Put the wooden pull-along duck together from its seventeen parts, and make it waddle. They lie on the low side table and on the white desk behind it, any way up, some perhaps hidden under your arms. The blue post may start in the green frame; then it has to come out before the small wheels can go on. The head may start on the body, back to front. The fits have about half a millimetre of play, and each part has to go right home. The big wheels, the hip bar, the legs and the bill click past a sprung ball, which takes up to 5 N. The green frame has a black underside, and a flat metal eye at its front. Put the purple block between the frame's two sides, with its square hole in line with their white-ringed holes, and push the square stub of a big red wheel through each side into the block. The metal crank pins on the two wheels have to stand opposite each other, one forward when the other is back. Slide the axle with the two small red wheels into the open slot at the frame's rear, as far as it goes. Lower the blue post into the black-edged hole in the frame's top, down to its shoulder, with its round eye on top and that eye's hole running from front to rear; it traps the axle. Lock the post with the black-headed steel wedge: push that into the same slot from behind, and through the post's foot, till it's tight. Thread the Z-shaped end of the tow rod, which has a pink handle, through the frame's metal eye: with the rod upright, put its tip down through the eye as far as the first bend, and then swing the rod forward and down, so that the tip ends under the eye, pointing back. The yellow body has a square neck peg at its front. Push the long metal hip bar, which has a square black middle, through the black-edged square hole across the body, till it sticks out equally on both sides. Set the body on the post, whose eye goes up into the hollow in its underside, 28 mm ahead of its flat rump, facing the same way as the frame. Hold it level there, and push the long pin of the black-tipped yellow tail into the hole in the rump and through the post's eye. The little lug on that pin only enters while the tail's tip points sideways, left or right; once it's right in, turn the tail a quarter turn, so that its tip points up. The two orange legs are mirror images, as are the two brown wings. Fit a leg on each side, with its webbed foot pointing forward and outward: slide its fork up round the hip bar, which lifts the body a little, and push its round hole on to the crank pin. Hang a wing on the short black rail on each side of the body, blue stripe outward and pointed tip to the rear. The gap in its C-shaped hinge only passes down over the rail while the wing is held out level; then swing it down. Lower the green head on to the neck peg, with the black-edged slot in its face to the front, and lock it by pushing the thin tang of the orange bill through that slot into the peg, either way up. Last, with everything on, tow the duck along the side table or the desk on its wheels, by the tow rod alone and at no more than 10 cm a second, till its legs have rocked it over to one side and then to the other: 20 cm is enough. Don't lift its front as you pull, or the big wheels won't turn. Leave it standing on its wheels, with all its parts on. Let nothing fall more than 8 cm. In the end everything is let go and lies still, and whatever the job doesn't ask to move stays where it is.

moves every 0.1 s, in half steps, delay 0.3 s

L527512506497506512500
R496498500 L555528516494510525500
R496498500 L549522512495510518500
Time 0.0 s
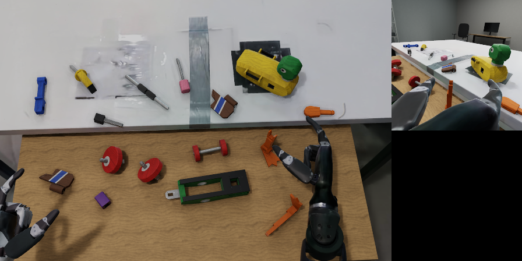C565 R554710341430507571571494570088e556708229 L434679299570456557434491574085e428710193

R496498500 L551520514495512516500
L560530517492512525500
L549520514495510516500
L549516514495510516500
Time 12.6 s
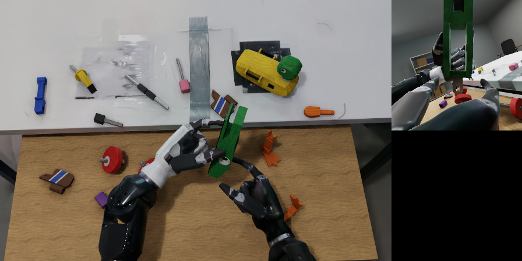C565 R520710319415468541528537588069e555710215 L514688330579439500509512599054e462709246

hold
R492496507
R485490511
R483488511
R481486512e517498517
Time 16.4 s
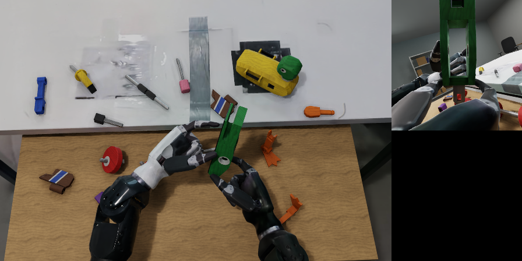C565 R514708322414470541528538588051e560709219 L510691330580440499509511599058e455710246

L496504498
hold
hold
hold
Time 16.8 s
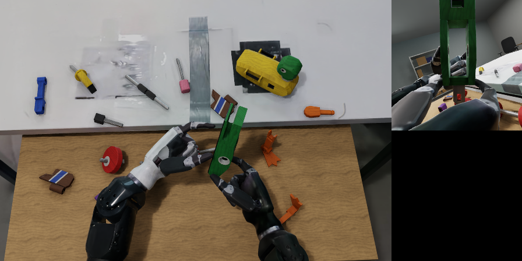C565 R514708322414470541528538588051e560709219 L509692330580440499509511599058e453710246

L484506497509504511500
L469512494516508525500
L456518497519508535500
L454518498521508535500
L456516495521510535496
L458518495519512535500
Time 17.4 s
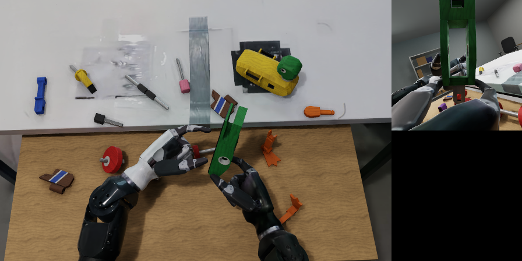C565 R514708322414470541528538588051e560709219 L505695328585448494512507599058e448710247

L456516495521510535500
L456516497521510533500
L458516495519510533500
L458518497519510535500
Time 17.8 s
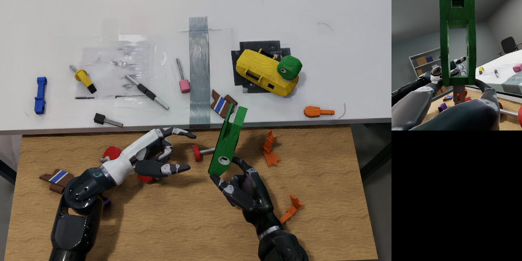C565 R514708322414470541528538588051e560709219 L497699327594469482518498598058e436708250

L458516497521510535500
L458514497521512533500
L458514495521512533495
L458516495521510535495
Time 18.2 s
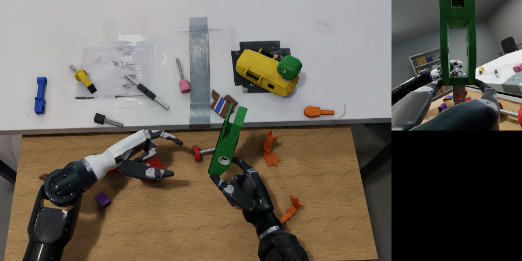C565 R514708322414470541528538588051e560709219 L489703325596493473527491596058e426705253

L458516495519510535495
L457516493519510533500
L460516495521512533500
L460516495521512533500
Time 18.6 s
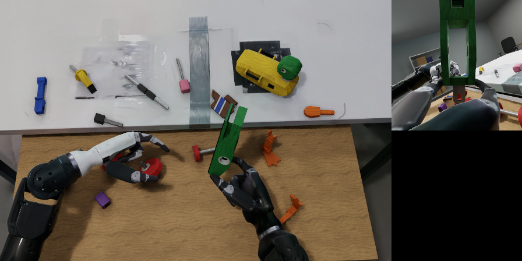C565 R514708322414470541528538588051e560709219 L482707323592518466536487592055e417701255

L460514495519510533500
L460514495519510533500
L459516493519512533495
L459518493519512533495
